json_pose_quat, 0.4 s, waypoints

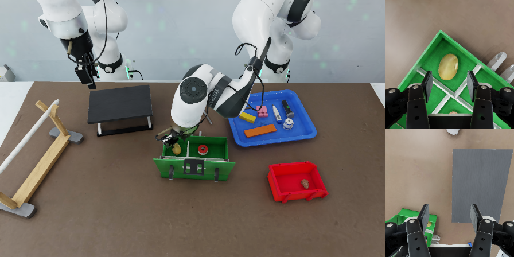R 437 -322 299, 2 2 -100, -99 -17 -3, 60. L 517 -66 73, -21 -15 -97, -56 83 -1, 49. Camera 1034 -25 847, -60 1 -80, 1 100 1
{"right": {"position": [0.437, -0.322, 0.299], "rotation": [0.015, -0.763, 0.646, -0.003], "gripper": 0.060}, "left": {"position": [0.517, -0.066, 0.073], "rotation": [0.121, 0.290, -0.949, 0.041], "gripper": 0.049}}

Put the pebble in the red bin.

{"left": {"position": [0.524, -0.065, 0.071], "rotation": [0.113, 0.279, -0.953, 0.029], "gripper": 0.050}}
